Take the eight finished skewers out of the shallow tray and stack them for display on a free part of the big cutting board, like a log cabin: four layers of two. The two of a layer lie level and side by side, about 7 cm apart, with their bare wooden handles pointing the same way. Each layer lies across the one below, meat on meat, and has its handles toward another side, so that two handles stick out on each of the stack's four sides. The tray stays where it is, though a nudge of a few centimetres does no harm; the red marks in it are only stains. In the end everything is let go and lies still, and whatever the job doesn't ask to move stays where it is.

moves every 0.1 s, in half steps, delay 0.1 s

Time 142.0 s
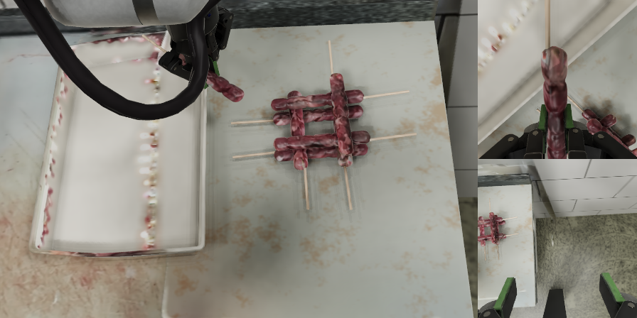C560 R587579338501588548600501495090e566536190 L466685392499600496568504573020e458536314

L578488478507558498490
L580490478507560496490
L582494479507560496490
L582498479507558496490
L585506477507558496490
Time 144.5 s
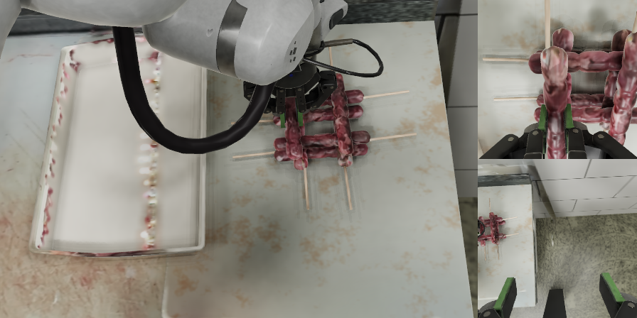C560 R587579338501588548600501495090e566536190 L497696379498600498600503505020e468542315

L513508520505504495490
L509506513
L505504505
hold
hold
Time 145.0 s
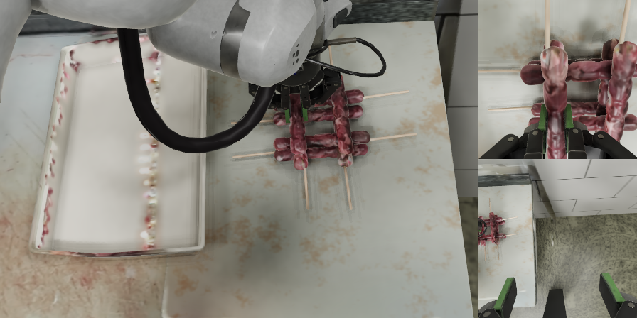C560 R587579338501588548600501495090e566536190 L499698382499600500600501503020e468543316

hold
hold
hold
hold
hold
hold
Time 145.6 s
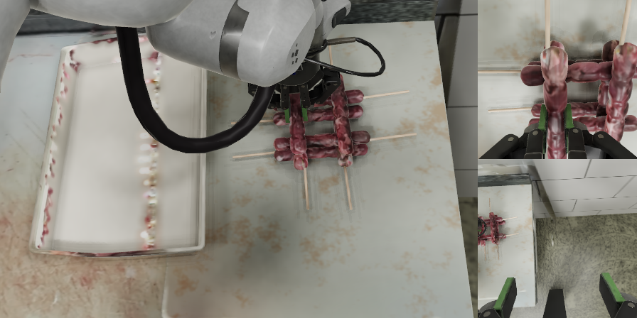C560 R587579338501588548600501495090e566536190 L498698382500600500600500503020e468543316

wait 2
L499504498
L499510498
L499510498
L499514498
L499518498
L499518498
L500516500
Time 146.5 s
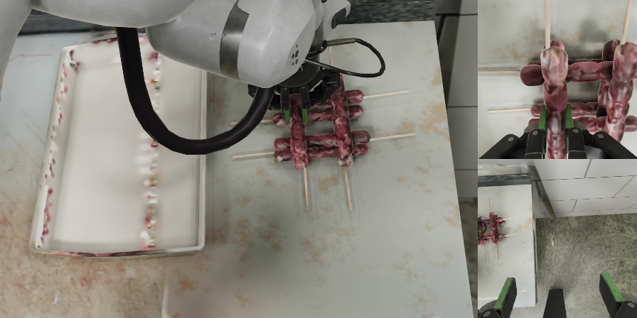C560 R587579338501588548600501495090e566536190 L498698381500600500600500503020e468544317

L500512500
L499510502
L499508502
L499508502
L499508502
L501506502
L501504502
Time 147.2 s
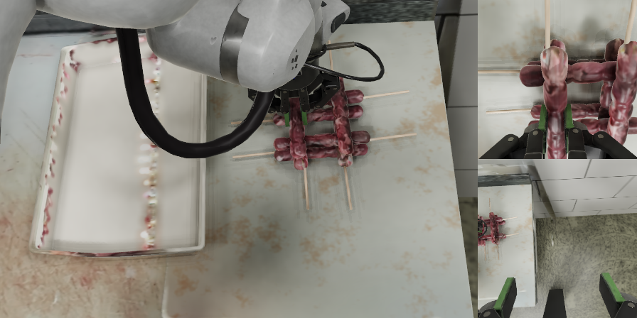C560 R587579338501588548600501495090e566536190 L498700381500600500600500503020e468544317

hold
hold
hold
hold
L500498500500500500525
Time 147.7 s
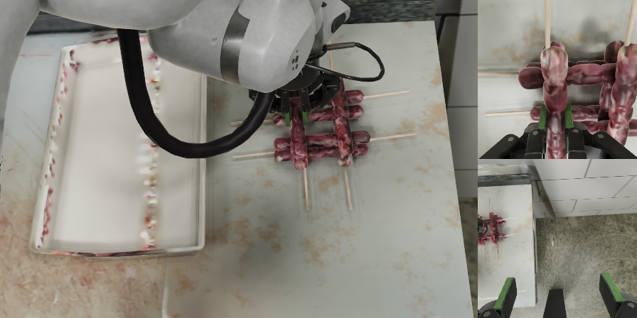C560 R587579338501588548600501495090e566536190 L498700382500600500600500503020e468545317

L499498498500500500525
L499498498500500500524
L499498498500500500515
L499478498500500500505
L499460498
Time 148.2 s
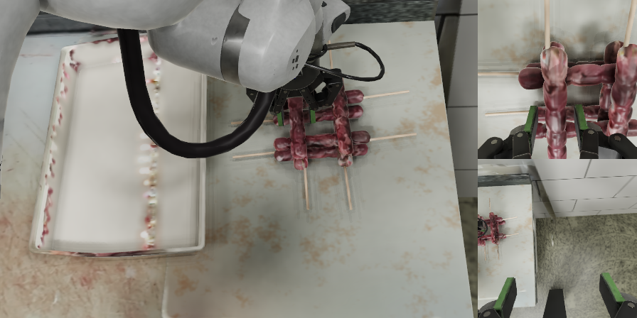C560 R587579338501588548600501495090e566536190 L498700382500600500600500503044e468544317

L499424496
L496394491
L493366473
L487352455495500503500
L484360442495500503500
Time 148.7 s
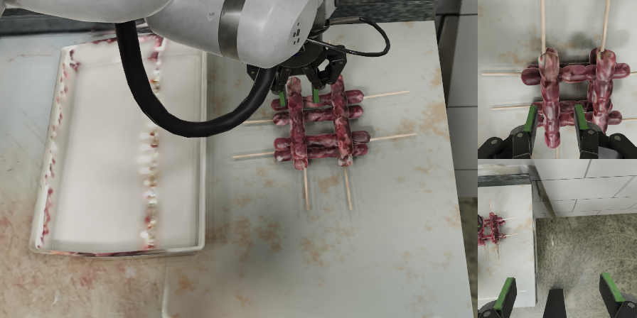C560 R587579338501588548600501495090e566536190 L500688385501600502600499503044e466538313

L484376436495500505500
L484400436495500505500
L485420438495498505500
L486448451495498505500
L486468459495498503500
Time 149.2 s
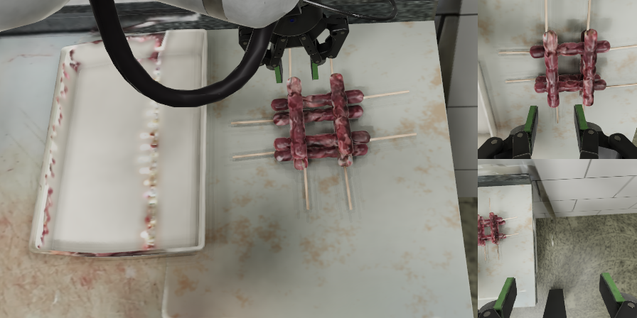C560 R587579338501588548600501495090e566536190 L500669380501600502600499502044e461526301

L488484468495496503500
L489490470495496503500
L490490475495496503500
L492490477
L493488480
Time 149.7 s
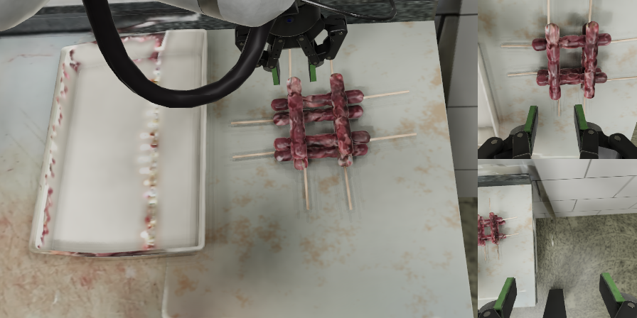C560 R587579338501588548600501495090e566536190 L499668377501600501600499502044e460524299

L495490486
L498492491
L499496496
hold
L499504502
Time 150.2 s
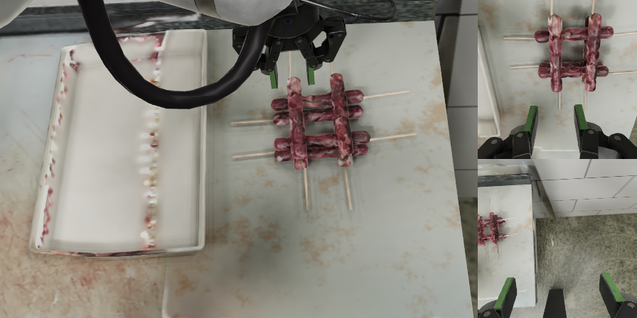C560 R587579338501588548600501495090e566536190 L498666375500600499600500504044e459523297

L499504504
L498504506
L499504504
L499504504
L501504504
L501504504
L501504504
L501504504
L501504504
L501504504
L501502504
L501502504
L503502505
L503500505
L503500505
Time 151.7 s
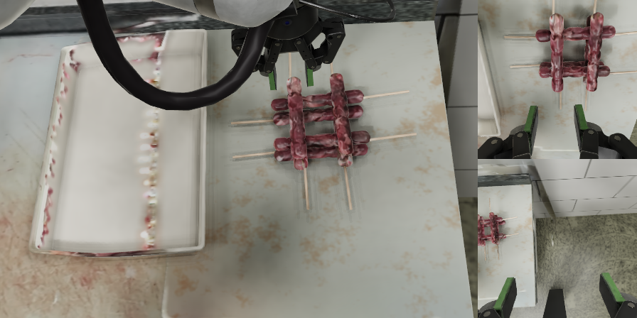C560 R587579338501588548600501495090e566536190 L498666375500600499600500504044e459523297

L501500504
hold
